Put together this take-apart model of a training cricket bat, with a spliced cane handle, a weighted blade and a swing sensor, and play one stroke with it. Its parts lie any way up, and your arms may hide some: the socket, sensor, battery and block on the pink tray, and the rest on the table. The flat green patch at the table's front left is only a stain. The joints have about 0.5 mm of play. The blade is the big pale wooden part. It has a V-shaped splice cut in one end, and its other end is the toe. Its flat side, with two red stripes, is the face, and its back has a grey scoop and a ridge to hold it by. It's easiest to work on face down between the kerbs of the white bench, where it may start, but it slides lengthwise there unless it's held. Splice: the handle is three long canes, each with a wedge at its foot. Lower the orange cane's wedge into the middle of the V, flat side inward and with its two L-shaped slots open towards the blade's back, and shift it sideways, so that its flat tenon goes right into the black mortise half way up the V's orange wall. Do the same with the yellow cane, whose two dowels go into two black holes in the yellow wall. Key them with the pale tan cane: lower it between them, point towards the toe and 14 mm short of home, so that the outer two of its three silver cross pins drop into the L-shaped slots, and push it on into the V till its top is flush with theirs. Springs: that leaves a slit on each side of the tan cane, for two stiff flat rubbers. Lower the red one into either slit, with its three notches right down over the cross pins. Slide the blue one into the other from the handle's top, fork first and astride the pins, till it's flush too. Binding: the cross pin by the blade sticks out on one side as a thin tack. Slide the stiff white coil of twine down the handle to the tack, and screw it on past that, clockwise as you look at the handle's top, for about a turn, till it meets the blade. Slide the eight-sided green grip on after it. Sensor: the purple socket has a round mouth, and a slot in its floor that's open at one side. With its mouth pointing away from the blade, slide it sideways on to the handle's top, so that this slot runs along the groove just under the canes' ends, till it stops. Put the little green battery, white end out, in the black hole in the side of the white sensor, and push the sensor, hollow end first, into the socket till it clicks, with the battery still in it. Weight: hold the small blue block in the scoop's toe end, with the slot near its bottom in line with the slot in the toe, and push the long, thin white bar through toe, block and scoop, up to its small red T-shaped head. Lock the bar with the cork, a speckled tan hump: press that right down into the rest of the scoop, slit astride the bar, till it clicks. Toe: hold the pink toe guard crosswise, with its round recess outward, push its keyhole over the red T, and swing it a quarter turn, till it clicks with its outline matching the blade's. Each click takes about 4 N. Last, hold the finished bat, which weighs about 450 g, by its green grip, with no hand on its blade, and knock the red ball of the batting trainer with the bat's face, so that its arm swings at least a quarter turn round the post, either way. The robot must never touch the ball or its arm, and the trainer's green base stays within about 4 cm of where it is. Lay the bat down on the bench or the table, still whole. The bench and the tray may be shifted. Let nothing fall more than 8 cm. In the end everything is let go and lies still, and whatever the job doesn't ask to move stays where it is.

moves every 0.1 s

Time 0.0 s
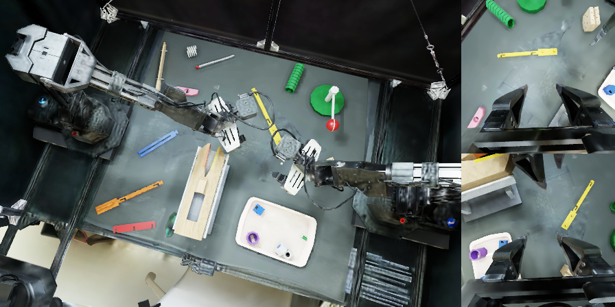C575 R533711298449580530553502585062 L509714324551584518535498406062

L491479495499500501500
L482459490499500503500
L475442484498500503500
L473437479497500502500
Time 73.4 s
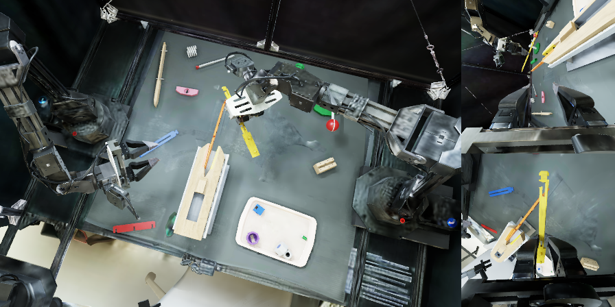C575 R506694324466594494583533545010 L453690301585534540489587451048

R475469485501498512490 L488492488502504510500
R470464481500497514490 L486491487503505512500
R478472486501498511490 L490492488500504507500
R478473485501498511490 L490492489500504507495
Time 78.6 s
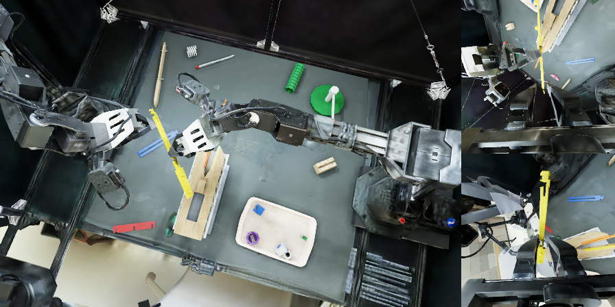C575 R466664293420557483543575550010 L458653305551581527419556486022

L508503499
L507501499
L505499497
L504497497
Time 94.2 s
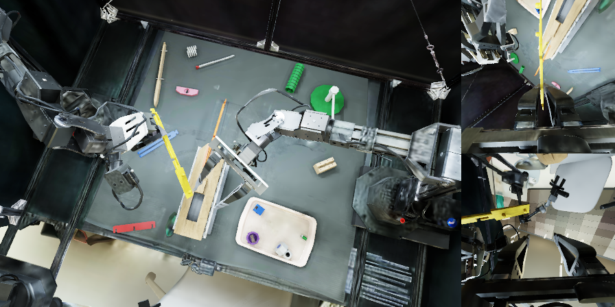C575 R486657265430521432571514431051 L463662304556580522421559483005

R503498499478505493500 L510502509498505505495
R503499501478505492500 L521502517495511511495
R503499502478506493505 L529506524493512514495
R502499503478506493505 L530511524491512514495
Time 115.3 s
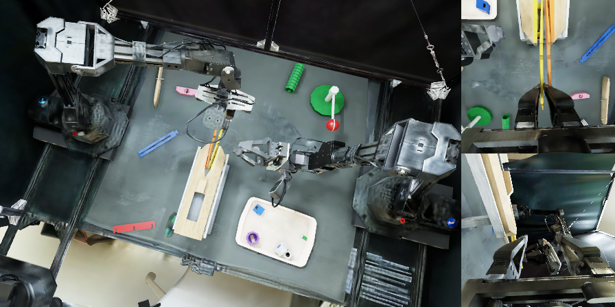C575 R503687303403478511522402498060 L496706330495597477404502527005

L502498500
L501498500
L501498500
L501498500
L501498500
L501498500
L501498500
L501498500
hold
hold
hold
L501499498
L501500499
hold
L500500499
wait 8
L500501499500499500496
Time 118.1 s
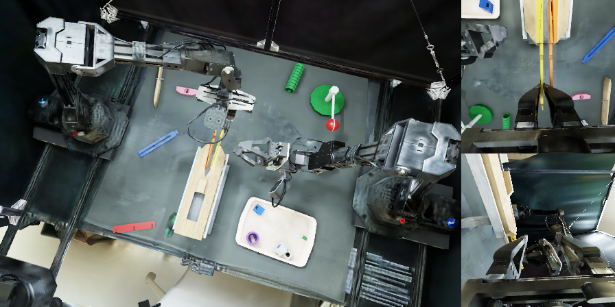C575 R503687303403478511522402498060 L497706329497597477403503525005

hold
hold
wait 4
L499500500500500501514
L499500500500500501505
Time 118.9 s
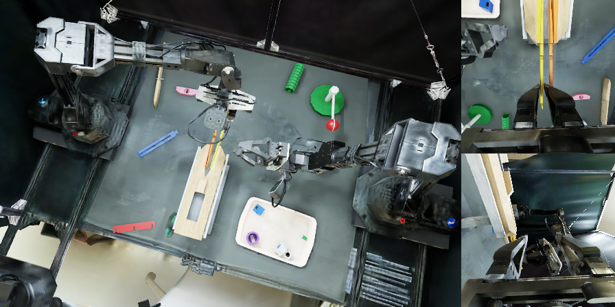C575 R503687303403478511522402498060 L496706329496597477403502524010

hold
hold
hold
hold
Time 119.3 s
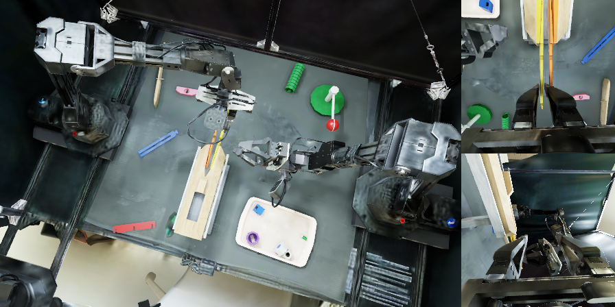C575 R503687303403478511522402498060 L496706329496597477403502524010

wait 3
L501499500
hold
L501495500
L501492501
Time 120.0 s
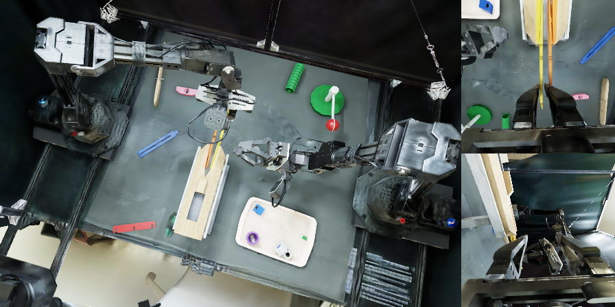C575 R503687303403478511522402498060 L496705329496597477403502525010

L501488501
L501487501
L501490501
L501493501
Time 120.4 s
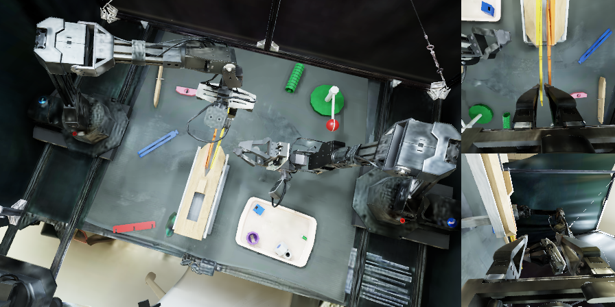C575 R503687303403478511522402498060 L496703329494597476403501525010

L501495501
L501495501
L501496501
L501498501
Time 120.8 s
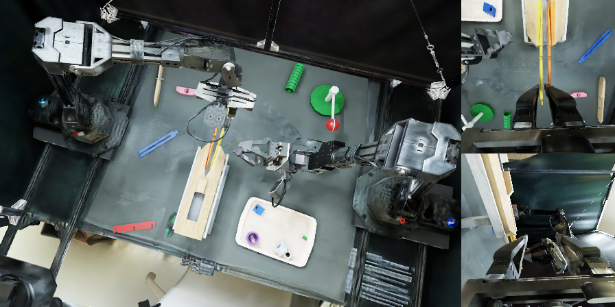C575 R503687303403478511522402498060 L496702329496597477403502525010

hold
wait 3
L499487500
L499473501
L489472511
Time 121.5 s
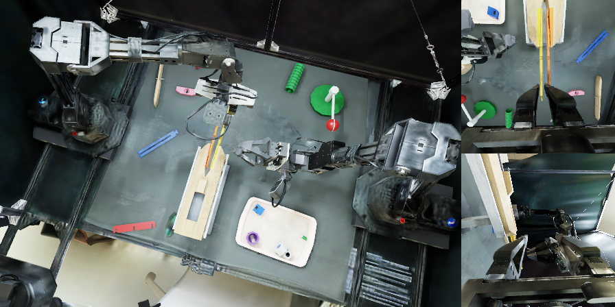C575 R503687303403478511522402498060 L496696329496597477403502525010

L479480522500499500500
L478488526
L475498530499497501506
L471504530499497502506
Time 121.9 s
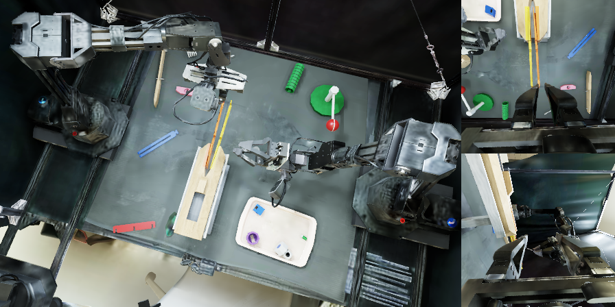C575 R503687303403478511522402498060 L489691337497597476403503523013

L469507532499497502500
L478507522
L478509522500498502500
L475511524499498502500
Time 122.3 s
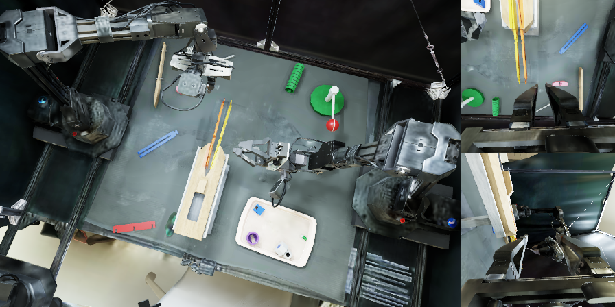C575 R503687303403478511522402498060 L481692345497597476402502521015

L470513530499498502500
L478510524499497501500
L478512522499497502508
L475515523499499502508
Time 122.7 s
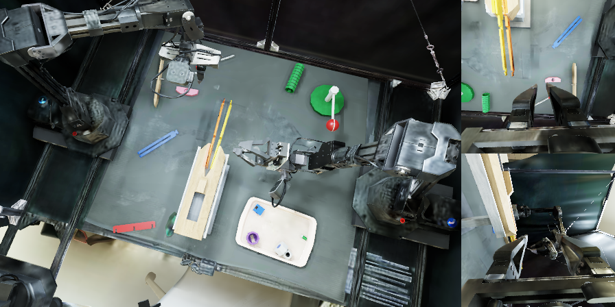C575 R503687303403478511522402498060 L473695355498597475402502519022

L470517529499498502505
L478514522499497502500
L478515521499498502500
L475518522499499502500
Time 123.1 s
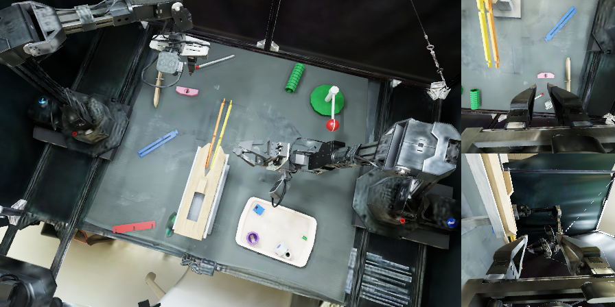C575 R503687303403478511522402498060 L466697362498597475401502517022

L470521528499497502500
L477516521499497502500
L478518519499498502500
L476521520
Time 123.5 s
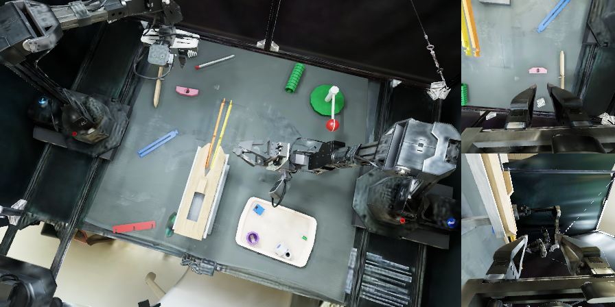C575 R503687303403478511522402498060 L459702370499597476401502515022

L471525526498498502500
L477519519498497503500
L477522518498497503500
L475527518497499503500
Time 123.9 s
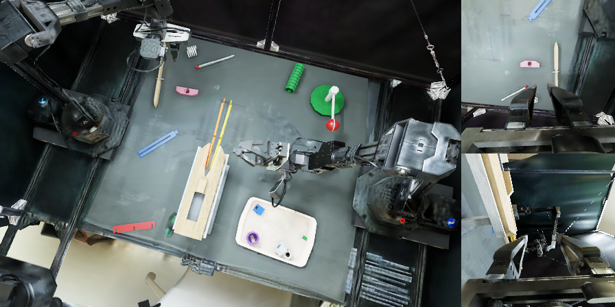C575 R503687303403478511522402498060 L453706378500597476401503512022

L472530522497498503500
L477525517497498503500
L482522510497499503500
L484521508497499503500
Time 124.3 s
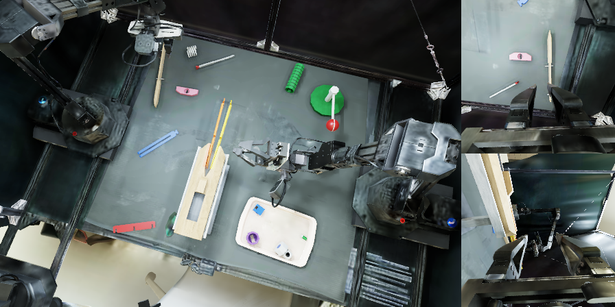C575 R503687303403478511522402498060 L447712385500597476401503510022

L484522508497499503500
L483522508497499503500
L487518504497500502500
L490518499497500502500
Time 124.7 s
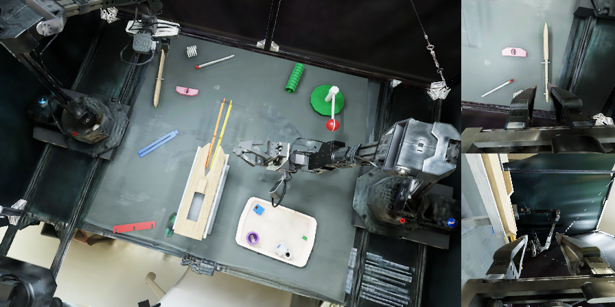C575 R503687303403478511522402498060 L444715388500597476400502509022

L491519497497500502500
L492516497497500503500
L492516496497500503500
L493516495497500502500
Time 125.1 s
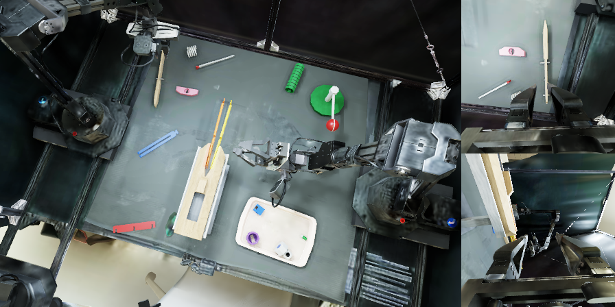C575 R503687303403478511522402498060 L443718388500597476400502509022

L494516495497500502500
L493517494497500502500
L493518493497500503500
L494517494497500502500
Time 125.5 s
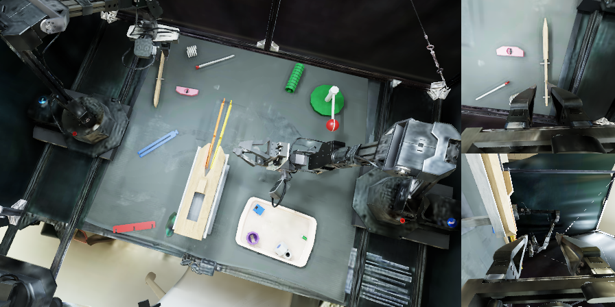C575 R503687303403478511522402498060 L443720388500597476400502509022

L494514493496500502500
L494511494497500502500
L494510494497501503500
L494509495497501503500
L494509495497500502500
L494509495497500502500
L494509495497500502500
L494509495497500503500
L494509495497500503500
L494509495497501502500
L494509495497500502500
L494509495497500502500
L494509495497500503500
L494509495497500503500
L494509495497501502500
L494508495497500502500
L494509495497500502500
L494509495497500503500
L494509495497500503500
L494509495497501502500
L494508495497500502500
L494509495497500502500
L494509495497500503500
L494509495497500503500
L494509495497501502500
L492513493496500502500
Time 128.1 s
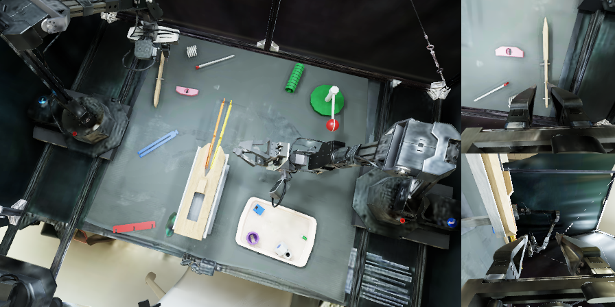C575 R503687303403478511522402498060 L443722387500597476400502509022

L489518490496500502500
L488520489496500502500
L488519489496500502500
L490517491496499502500
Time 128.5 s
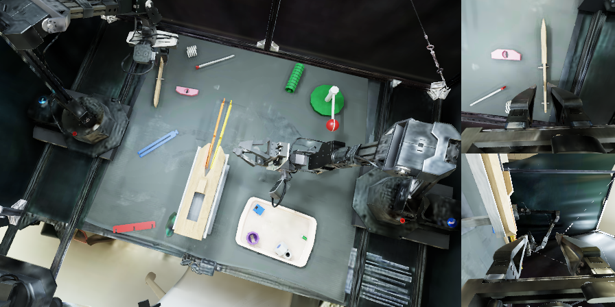C575 R503687303403478511522402498060 L441725385500597475400502509022

L491517491496499502500
L491517492496500502500
L492516493496500503500
L492514493496500503500
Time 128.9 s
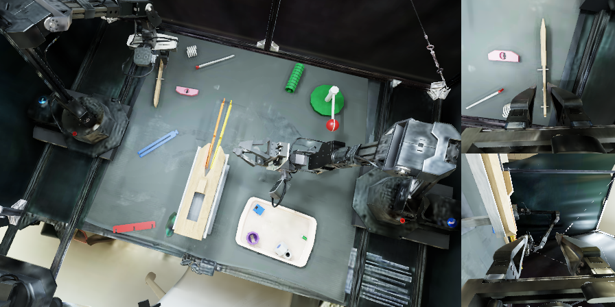C575 R503687303403478511522402498060 L441727385500597474400502508022

L493513493497500503500
L493513493497500503500
L493513492496500503500
L492512493496500502500
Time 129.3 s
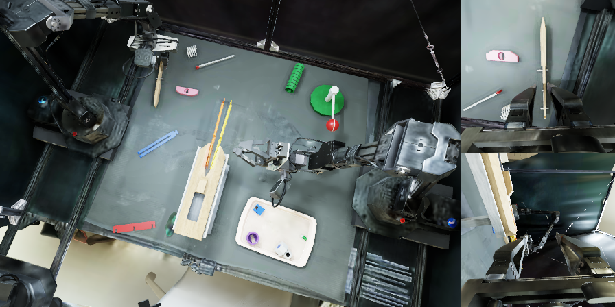C575 R503687303403478511522402498060 L441729384500597474400502508022

L493510493497500502500
L493509493497500502500
L493509494497500503500
L493508494497500503500
L493508494497501502500
L493508494497500502500
L493508494497500502500
L493508494497500502500
L494508494497500502500
L494508494497500502500
L494508494497500502500
L494508494497500502500
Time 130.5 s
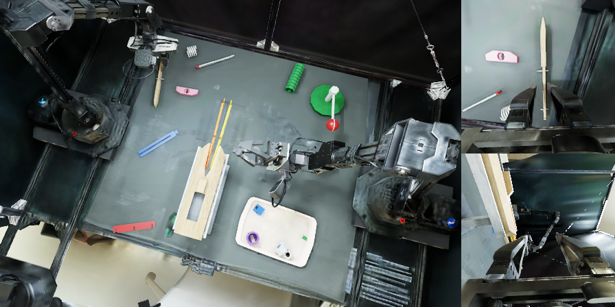C575 R503687303403478511522402498060 L440729384500597474400502508022

L493508494497500503500
L494507496497500502500
L496504497
L496503497
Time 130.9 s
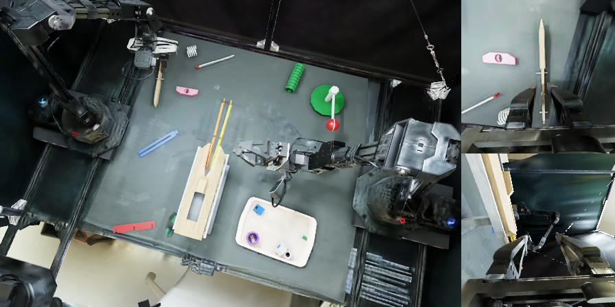C575 R503687303403478511522402498060 L440730383499596472400501508022

L496503498
L497503497
L497503498
L497503498
L497503498
L497503498
L497503498
L497503498
L496504497
L496504498
L497503498
L498502499
L498502498
L497502499
L498503499
L498503499
L498502499
L498502499
L498502499
L498502499
L498502499
L498502499
L498502499
L498502499
L498502499
L498502499
L498502499
L498502499
L498502499
L498502499
L498502499
L498502499
L498502499
L498502499
L498502499
L498502499
L498502499
L497503498
L497504499
L497504499500501501477
L497504498499501501477
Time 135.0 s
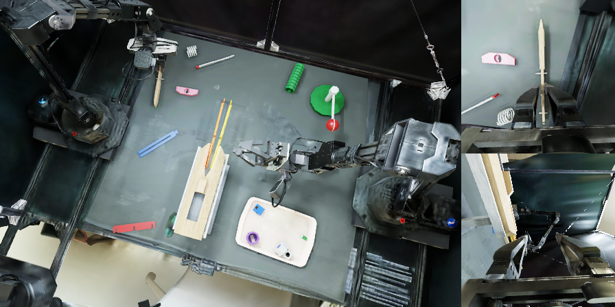C575 R503687303403478511522402498060 L439731383499596472400501508008

L497503498499500501490
L497503498499500501495
L497503498499500501495
L497503498499500501496
L497503498
L497503498
L497503498
L497503498
L497503498
L497503498
L497503498
L498503498
L498503498
L498503498
R505504501503497494500 L498494498
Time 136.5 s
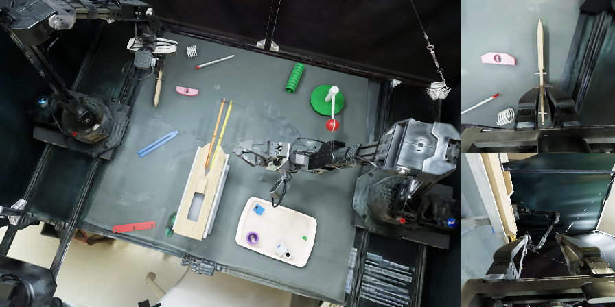C575 R503687302403479509521402498060 L439731383499596472400501508005

R511509502506495487500 L498486498
R516509505509494484500 L499472498
R517508507509494483500 L503461500
R511506504507496489500 L504469502
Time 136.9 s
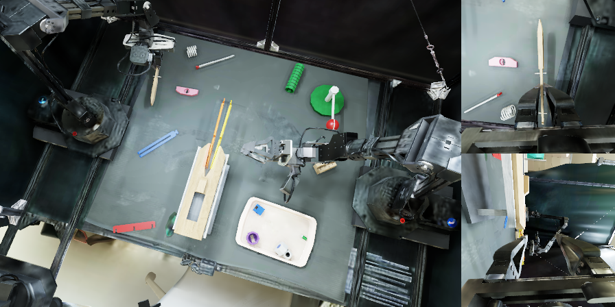C575 R508691303400497501503401490060 L438723382497595470400500508005

R510505503505497491500 L512472496502501499496
R510506501505496490500 L521471491503502498496
R511506504505496489500 L527466486503503498496
R508503505504498493500 L521475490502503498496
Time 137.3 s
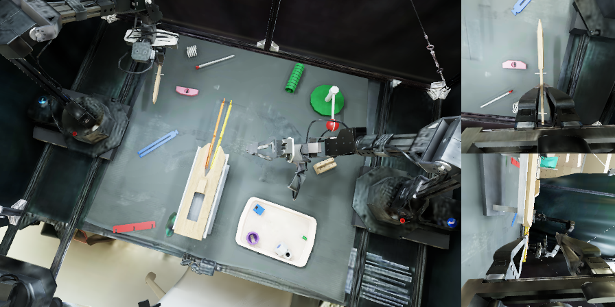C575 R511693303400509496492402484060 L443714378497596472400499510005

R508504504504498493500 L523477488502503498496
R509504503504497491500 L527476485502502498496
R511506505505496489500 L533473481503503498496
R508504505504498493500 L525479486502503498496
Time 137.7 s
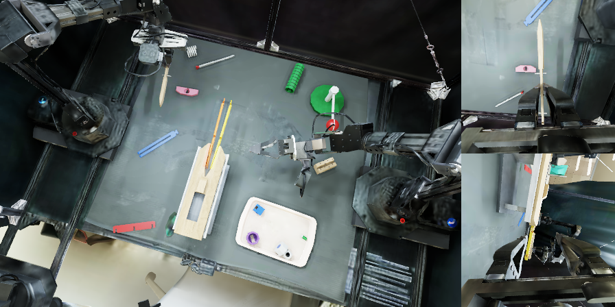C575 R514696303402520492482404479060 L451708373496596473401499512005

R506502505504498494500 L525480486502503498496
R505502504504498494500 L529478484502502498496
R505502506504498494500 L535475479503504498496
R503499506503499496500 L527481484502504498496
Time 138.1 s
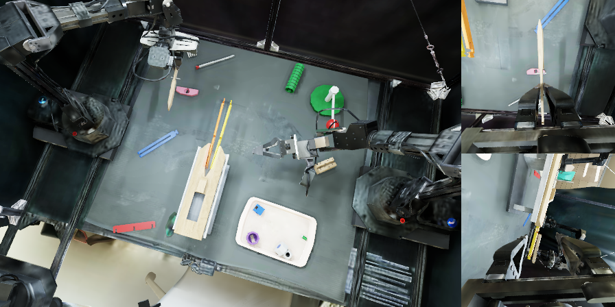C575 R517699303405530489474407475060 L461701367496597476401500516005

R502498507504499496500 L526485484501503498496
R503498507504499496500 L529484483502502498496
R504500507504499495500 L535482478502503498496
R501498507504499497500 L527486482501503499496
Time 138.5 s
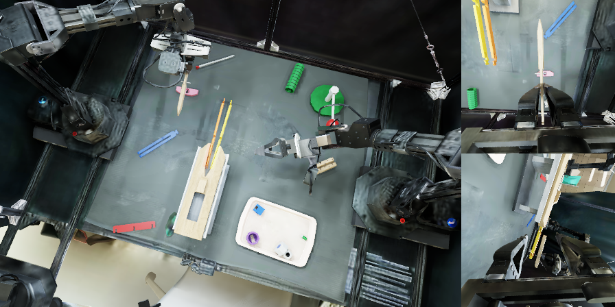C575 R519700303408536488469410471060 L469697361496597478402500518005

R499497507 L527488482501503499496
R498495507 L531488481502503498496
R498495506 L537486476502504498496
R497494506 L527489481501503498496
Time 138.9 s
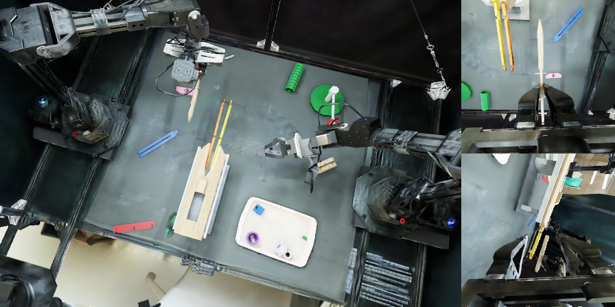C575 R519700303408537487468410470060 L478694355496598479402500521005

R497495506 L527491481501503498496
R497495506 L531491481502503498496
R497494506 L534491478502504498496
R497494506 L528491480502504498496
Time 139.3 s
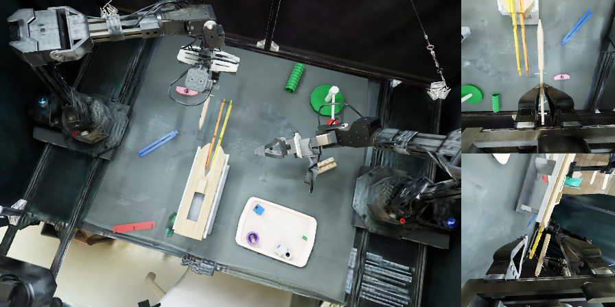C575 R519700303408537487468410470060 L487693349495598481403500524005

R497494506 L524494483501502498496
R497495506 L520495487
R497495506 L518495488501502498496
R498496505 L516495490501502498496
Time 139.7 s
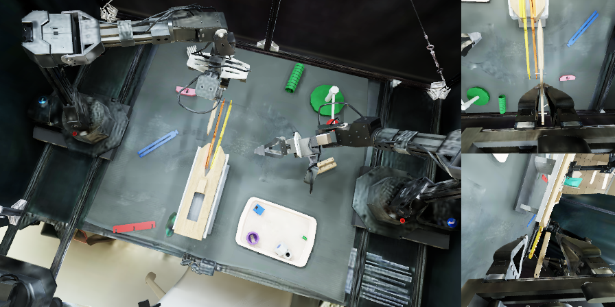C575 R519700304408536488469410469060 L492693346495598482403500525005

R498496505 L513495492
R499497504 L511495492
R499497504 L511496492
R499497504 L511496492501501498496
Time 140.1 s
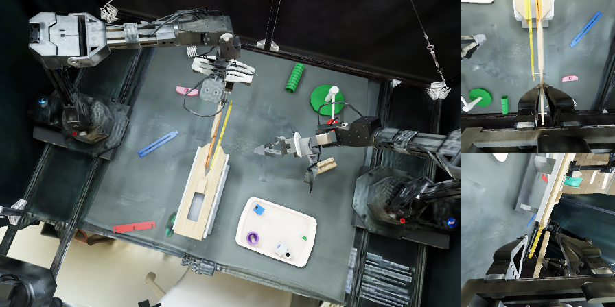C575 R519700304408536488469410469060 L495693344495598483403500526005

R499497504 L511496492
R498497504 L510496493
R498497504 L507495494
R499498502 L506494496
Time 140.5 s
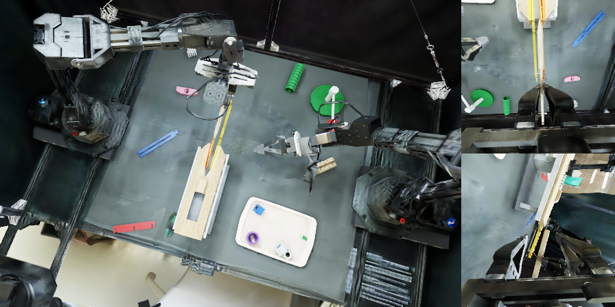C575 R518699304407536488469410469060 L497694343495598483403500526005

R499498502 L505494496
R499498501 L504494496
R499498501 L504494496
R499499502 L504494496
R499499502 L504494496
L504494496
R499499502 L504494496
L504494497
L503495499
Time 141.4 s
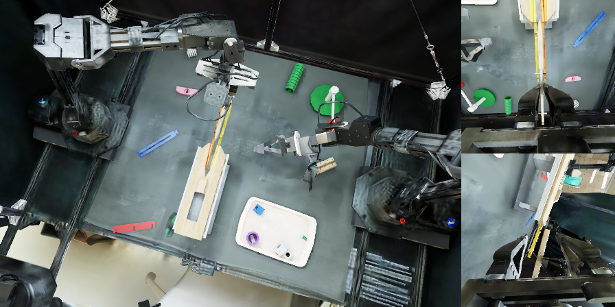C575 R518699305407536488469410469060 L498693342496599484404501527005

L502496499
L500498500
L500498500
hold
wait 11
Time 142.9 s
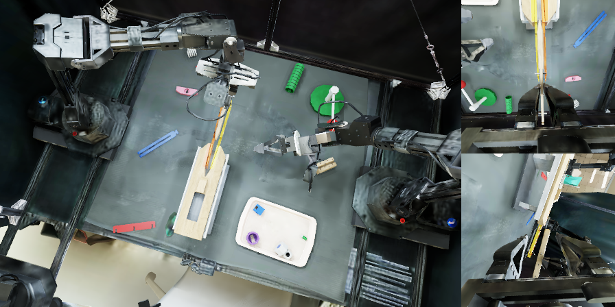C575 R518699305407536489469410469060 L498692342497599484404501526005

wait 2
L500502499
L499505497499501501496
L499506496
L499507495
L499509494
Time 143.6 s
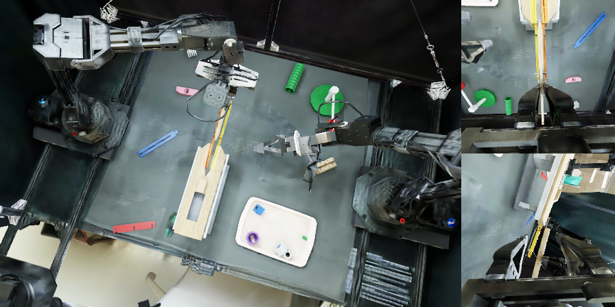C575 R518699305407536489469410469060 L497694341496598483404501527005

L500508494
L499506493
L499504492
L499504492
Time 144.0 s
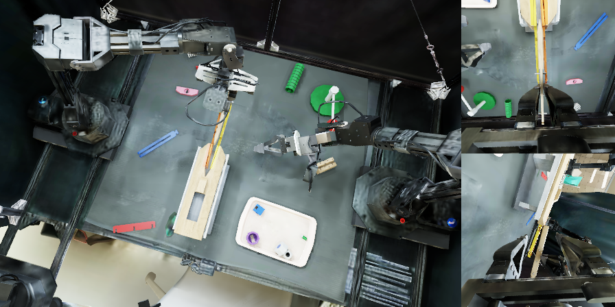C575 R518699305407536489469410469060 L497695339496598483404501527005

L498502492
L498502492
L498501491
L498502491
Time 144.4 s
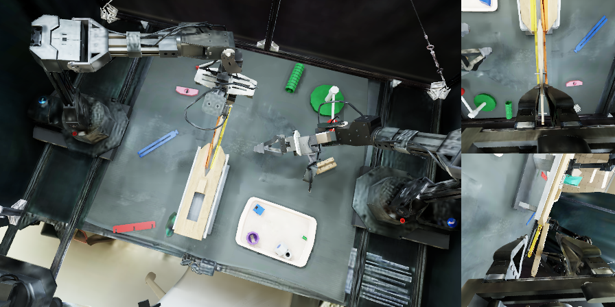C575 R518699305407536489469410469060 L496696337496598483404501527005

L497502491
L498501491
L498501491
L497502490
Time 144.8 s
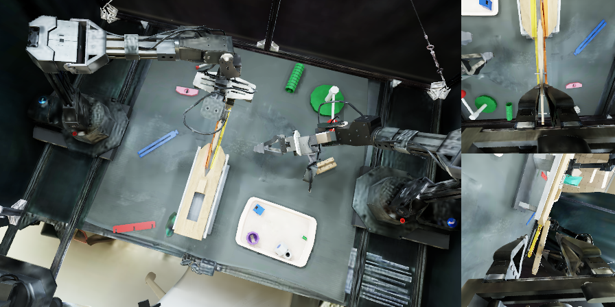C575 R518699305407536489469410469060 L496696334496598483404501527005

L497502491
L498502491
L498502490
L498502491
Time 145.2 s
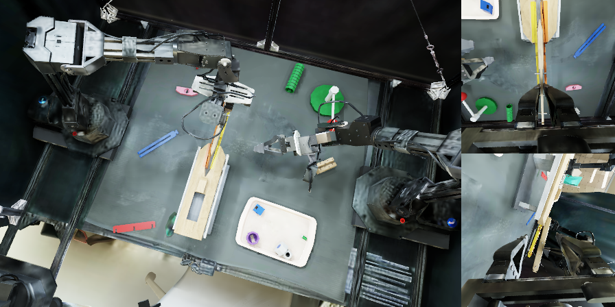C575 R518699305407536489469410469060 L495696331496598483404501527005

L497502491
L498501491
L497502491
L498502490
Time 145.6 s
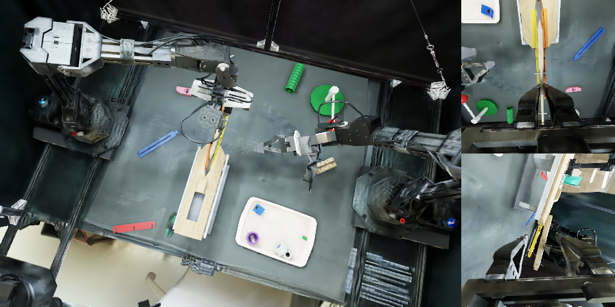C575 R518699305407536489469410469060 L494696328496598483404501527005

L498502490
L498502491
L498503491498500501496
L497503491
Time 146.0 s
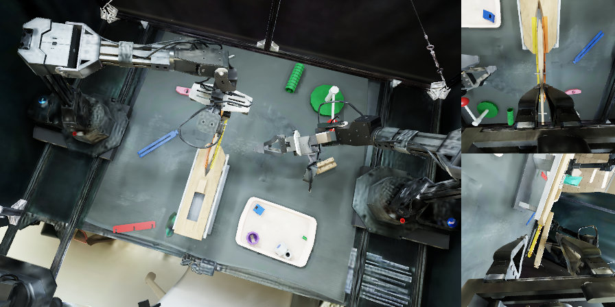C575 R518699305407536489469410469060 L493696326496598482404501528005

L498503494
L498504494498500501496
L498505494
L498506493497500501496
